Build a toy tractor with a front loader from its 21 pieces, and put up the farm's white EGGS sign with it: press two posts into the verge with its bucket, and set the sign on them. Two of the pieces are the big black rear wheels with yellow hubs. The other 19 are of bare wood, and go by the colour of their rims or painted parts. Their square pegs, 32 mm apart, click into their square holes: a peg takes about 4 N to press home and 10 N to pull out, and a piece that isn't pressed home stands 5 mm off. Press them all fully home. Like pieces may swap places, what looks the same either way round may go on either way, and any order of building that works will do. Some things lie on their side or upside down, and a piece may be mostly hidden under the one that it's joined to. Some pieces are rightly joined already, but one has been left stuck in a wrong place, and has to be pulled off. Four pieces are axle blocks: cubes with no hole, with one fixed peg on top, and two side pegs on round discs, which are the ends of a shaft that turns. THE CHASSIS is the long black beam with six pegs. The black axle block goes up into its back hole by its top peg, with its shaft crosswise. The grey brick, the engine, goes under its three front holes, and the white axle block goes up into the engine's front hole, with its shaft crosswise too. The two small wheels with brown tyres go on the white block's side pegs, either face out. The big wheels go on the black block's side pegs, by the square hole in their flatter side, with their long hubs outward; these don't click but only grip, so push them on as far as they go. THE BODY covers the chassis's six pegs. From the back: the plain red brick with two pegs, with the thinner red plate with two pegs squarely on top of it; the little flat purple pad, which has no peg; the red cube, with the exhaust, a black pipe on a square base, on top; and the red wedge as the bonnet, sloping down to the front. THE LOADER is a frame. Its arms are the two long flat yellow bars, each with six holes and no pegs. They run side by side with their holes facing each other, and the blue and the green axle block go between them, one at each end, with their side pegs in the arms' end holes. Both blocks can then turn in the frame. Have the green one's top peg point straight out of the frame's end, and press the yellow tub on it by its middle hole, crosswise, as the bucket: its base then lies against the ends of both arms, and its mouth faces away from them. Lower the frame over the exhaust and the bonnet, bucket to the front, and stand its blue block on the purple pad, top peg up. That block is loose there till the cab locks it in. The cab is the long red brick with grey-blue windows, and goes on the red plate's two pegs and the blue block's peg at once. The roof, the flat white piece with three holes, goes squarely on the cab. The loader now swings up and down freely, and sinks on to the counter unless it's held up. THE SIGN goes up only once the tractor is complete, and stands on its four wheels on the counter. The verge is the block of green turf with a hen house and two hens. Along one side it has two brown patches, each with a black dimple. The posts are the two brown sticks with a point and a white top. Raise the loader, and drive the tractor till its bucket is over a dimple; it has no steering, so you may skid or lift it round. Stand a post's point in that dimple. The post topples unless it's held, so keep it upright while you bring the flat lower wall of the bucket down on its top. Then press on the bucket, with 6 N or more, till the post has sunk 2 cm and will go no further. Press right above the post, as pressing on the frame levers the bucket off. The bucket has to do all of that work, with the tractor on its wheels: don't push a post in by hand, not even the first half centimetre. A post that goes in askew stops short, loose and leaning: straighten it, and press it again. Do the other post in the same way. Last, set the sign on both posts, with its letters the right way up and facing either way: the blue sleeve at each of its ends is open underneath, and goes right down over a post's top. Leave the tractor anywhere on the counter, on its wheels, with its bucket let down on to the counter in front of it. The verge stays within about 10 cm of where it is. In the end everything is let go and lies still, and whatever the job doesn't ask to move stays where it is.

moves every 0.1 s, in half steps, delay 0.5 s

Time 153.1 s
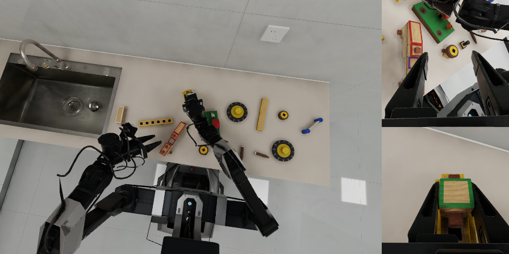C580 R499717334473533590596500529031 L466674269575552542565456438047

R498506499 L488506502507504509500
R498504499 L493502501
R498504499 L496502500
R498504499 L495502502
L497500503
